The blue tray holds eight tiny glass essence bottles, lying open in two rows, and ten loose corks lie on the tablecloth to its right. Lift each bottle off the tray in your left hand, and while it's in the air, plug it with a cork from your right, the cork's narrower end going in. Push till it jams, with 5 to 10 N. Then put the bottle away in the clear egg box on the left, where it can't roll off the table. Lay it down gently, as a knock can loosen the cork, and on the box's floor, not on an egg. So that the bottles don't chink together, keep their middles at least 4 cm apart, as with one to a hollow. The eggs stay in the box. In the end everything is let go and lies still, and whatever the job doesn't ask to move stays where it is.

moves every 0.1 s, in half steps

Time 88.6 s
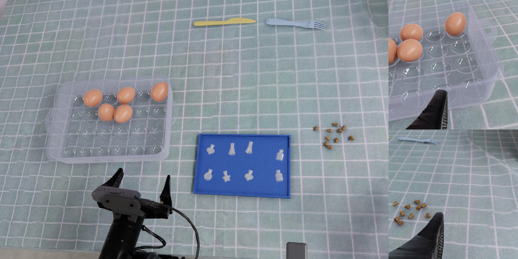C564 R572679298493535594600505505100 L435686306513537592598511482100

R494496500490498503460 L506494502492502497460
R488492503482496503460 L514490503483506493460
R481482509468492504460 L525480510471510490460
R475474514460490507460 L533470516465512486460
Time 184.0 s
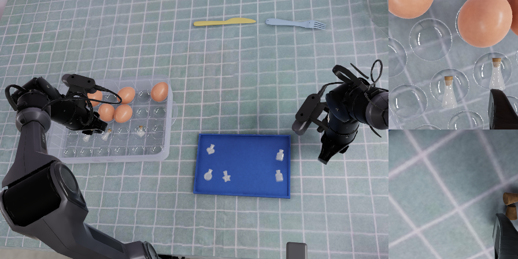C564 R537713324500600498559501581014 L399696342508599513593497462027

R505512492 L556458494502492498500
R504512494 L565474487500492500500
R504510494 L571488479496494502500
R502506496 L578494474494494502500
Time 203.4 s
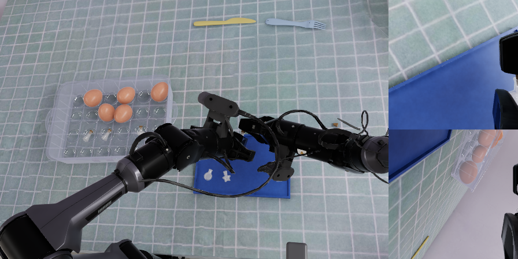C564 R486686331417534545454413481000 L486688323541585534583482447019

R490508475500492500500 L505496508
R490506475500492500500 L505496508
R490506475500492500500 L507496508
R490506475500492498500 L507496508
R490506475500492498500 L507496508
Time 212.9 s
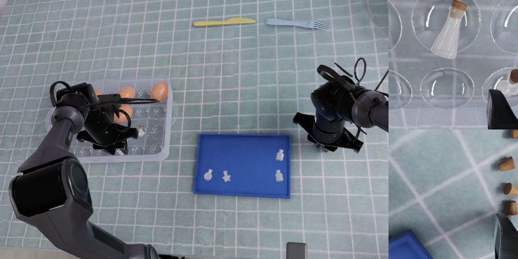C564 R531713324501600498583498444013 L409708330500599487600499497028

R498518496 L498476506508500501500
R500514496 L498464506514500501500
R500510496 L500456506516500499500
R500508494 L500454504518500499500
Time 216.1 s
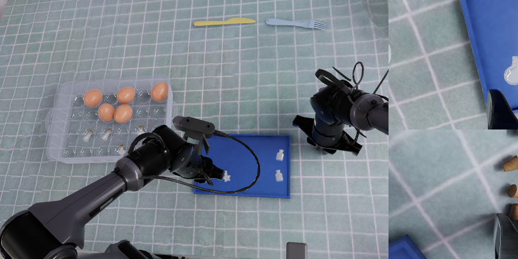C564 R531715324501600498582498443013 L461703311503599511593501463028

L516522499
L516522499
L516522499502506500500
L514520499
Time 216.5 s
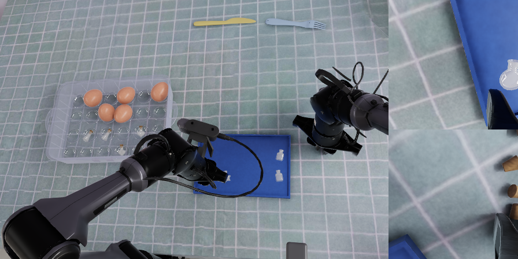C564 R531715324501600498582498443013 L463705311504599511592501461028

L510516499
L508510499
L506508502
L506508502
L506508502
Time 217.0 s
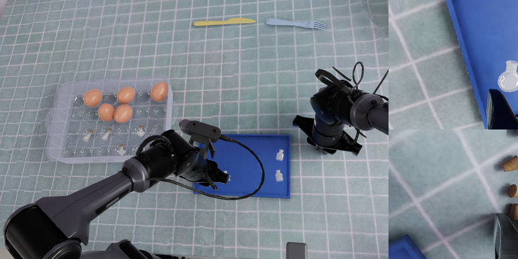C564 R531715324501600498582498443013 L463706311503599511592501460028

L506508502
L504506502
L502504500
hold
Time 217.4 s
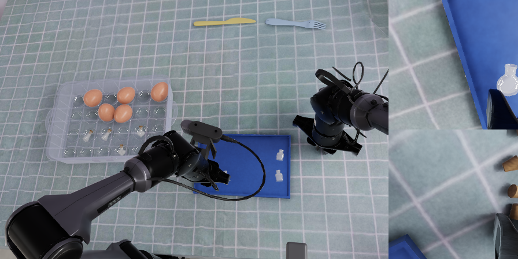C564 R531715324501600498582498443013 L464707311504599512592501460028

hold
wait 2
R500500500500500500495 L500504500498502500500
R500500500500500500495 L500510500498504498500
R500500500500500500495 L500518502
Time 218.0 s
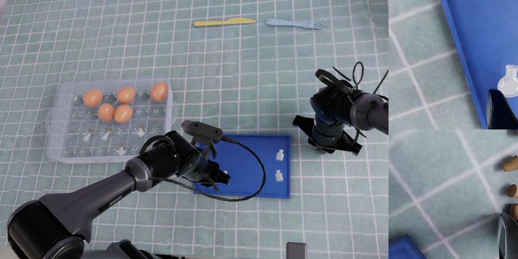C564 R531715324501600498582498443007 L464708311504599512591501459028

R500500500500500500495 L500524500
R500488500500500500495 L500524500
R500476500500500500495 L500522500
R500460500500500500507 L498516502
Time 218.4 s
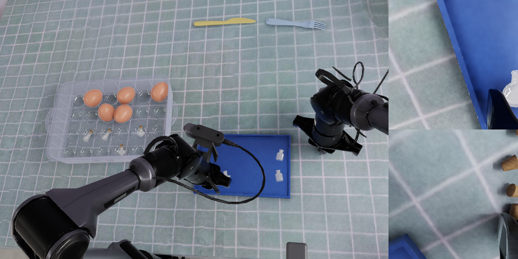C564 R531714323501600498582498443007 L464712311504599511591501458028

R498448502 L498510502
R496452504 L498506502
R496466506502454502500
R496478504500406502500
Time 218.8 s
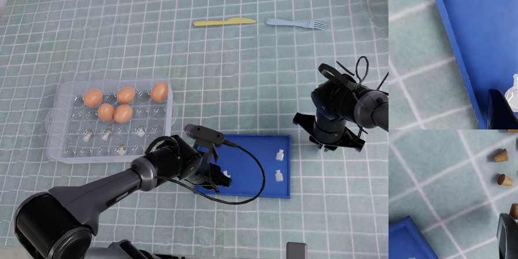C564 R531709323501600498588498453007 L464713311505599511591500458028

R496482504500370502500
R496484506502358502500
R496486506502356502500 L498500500500500500495
R496484506502354502500 L500500500500500500495
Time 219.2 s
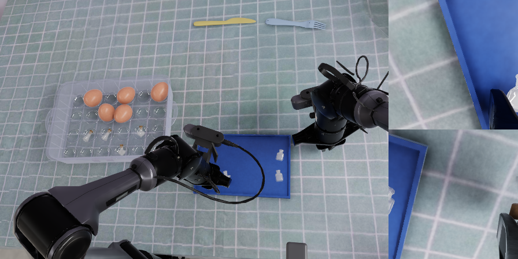C564 R531709323502600497596499528007 L464713311505599511591500459024

R494484506502354504500 L500500500500500500494
R494486506502354504500 L500500500500500500494
R495486508502354504500 L500490500500500500494
R495486508502364504500 L500480500500500500494
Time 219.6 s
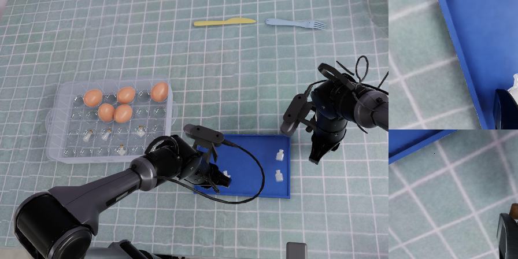C564 R531709323502600496545502589007 L464713311505599511591500458018

R493486509502402504500 L500480500500500500494
R493486509502426504500 L502474504502500500495
R493486509502442504500 L502472504502500500507
R493486509502442504500 L504470504
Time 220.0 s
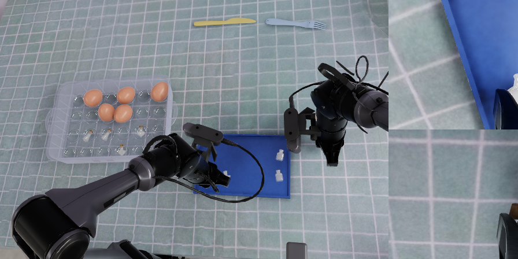C564 R531709323503600496502504600007 L463711311504599511591501458018

R493486509502444504500 L504468502
R492486507502444504500 L504468502
R493486509504458504500 L504472502
R492486507504476504500 L506480502
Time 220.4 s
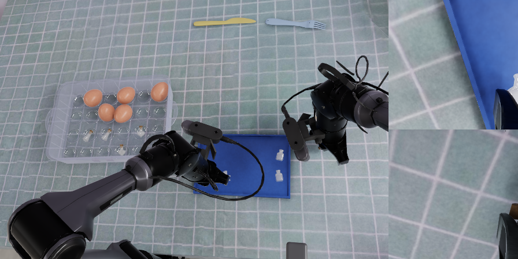C564 R531709323503600496475505597007 L463708311503599511591502458018

R492486507504490504500 L506484502
R492486507502496504500 L506486502
R492486507 L506486502
R492486507 L506486500
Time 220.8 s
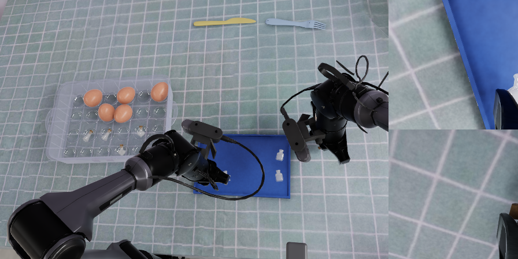C564 R531709324503600497473504596007 L463708311504599512591502458018

R494488506 L504488500
R496492504 L502492500
R498496502
hold
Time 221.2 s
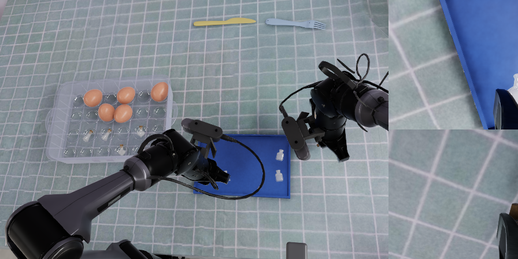C564 R530707325502600498472502596007 L464707311504599512591501458018

hold
hold
hold
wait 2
R500494502508496499500 L504498500502500498500
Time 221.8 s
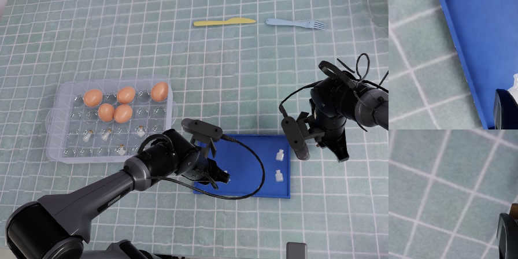C564 R530707324501600498472503596007 L464706311504599512591501458018

R498488506516492499500 L508496501504500496500
R499482510530484500500 L512492501505502492500
R501480514538480499500 L516490501507502489500
R501476516542478501500 L518490501509504487500
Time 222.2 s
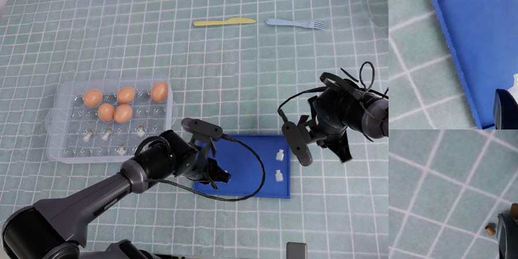C564 R530703325501599512464489592007 L465704312508599514590499457018

R499472520542478503500 L520492501509504487500
R497470520543476507500 L520494501509504487500
R495470520543476509500 L520494501509504487500
R493468519543476511500 L520494501509504487500
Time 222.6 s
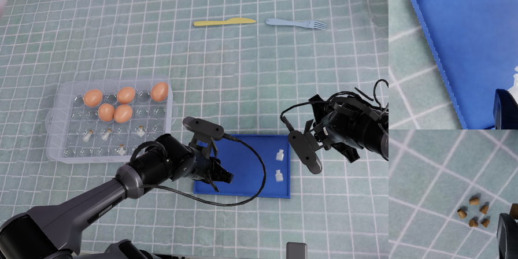C564 R530698328494594534453467582007 L468702312515597519589495455018

R493466519543474511500 L520492499509504487500
R491464519541474513500 L520492499509502487500
R487462517539472515500 L520492501511502487500
R483462517537470517500 L522492500511502487500
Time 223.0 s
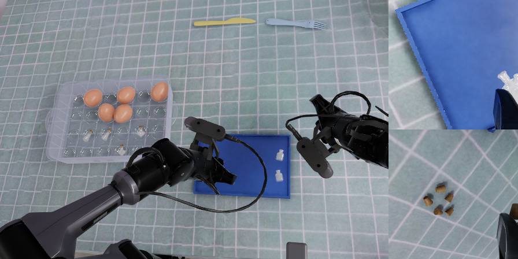C564 R529691331482583553444447564007 L472700312522595524588492453018

R483462517535470520500 L522492500509502485500
R479462515533468520500 L520492503509502485500
R475464512530466522500 L522490502509504485500
R464468504526464522500 L522490500509504487500
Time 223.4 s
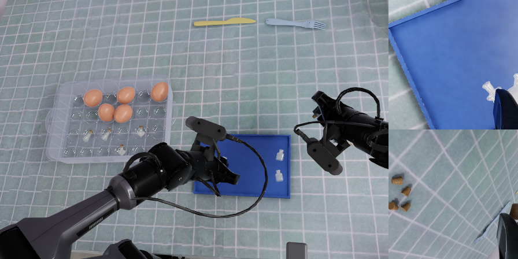C564 R526685335464569562442431543007 L475698312529592528587488452018

R456472501523460520500 L524490500509504487500
R443478494519458521500 L524490502509504487500
R437486490517456521500 L524488502509502485500
R425502483515456517500 L524488506509502485500
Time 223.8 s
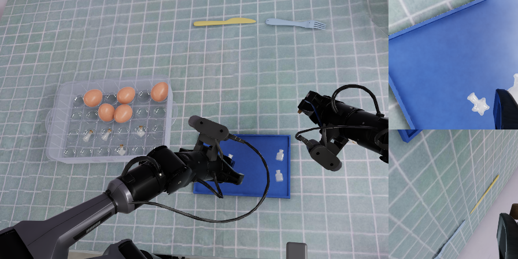C564 R517680335443556560443421520007 L479695313535588531585484449018

R414514478513454515500 L525486508509502487500
R439514482509468511500 L517492507507502491500
R434512481509472513500 L513494507506502494500
R424510479511472515500 L513494511504502496500
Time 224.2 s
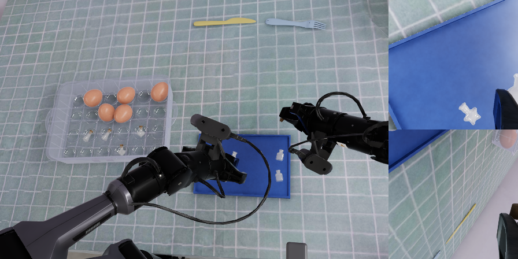C564 R507683333430550551444417505007 L481694313539586533583483448018

R422510479511472515500 L513494511
R427506483511476515500 L511492515
R437504484511480513500 L509496515
R445504486509482511500 L507500514
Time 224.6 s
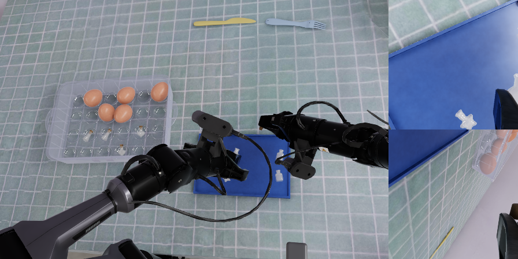C564 R497685330422543545448415493007 L482692315540585534583482447018

R453504489507486512500 L505504512
R463502491505490510500 L505504510
R469500490505492510500 L503506508
R473500492505492508500 L503506508
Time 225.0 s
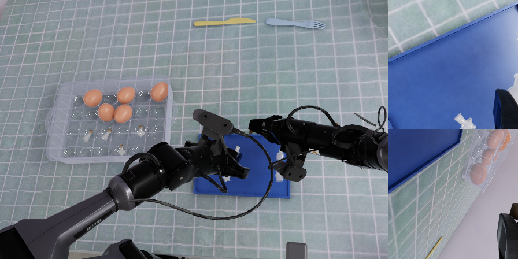C564 R492686329418540542451414487007 L483691315541585534583482446018

R473500492505492508500 L503506508
R475500492505492508500 L503506508
R475500492503492508500 L503504508
R475500492503494508500 L502502506
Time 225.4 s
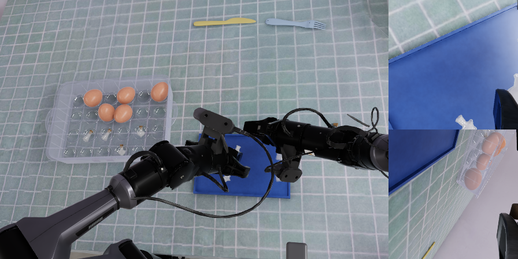C564 R489687329417538540453413483007 L483692316540585534583482447018

R481500493503496508500 L502502506
R487498493500496506500 L502502506
R492498495500498506500 L502504504
R492498495498498506500 L500502504
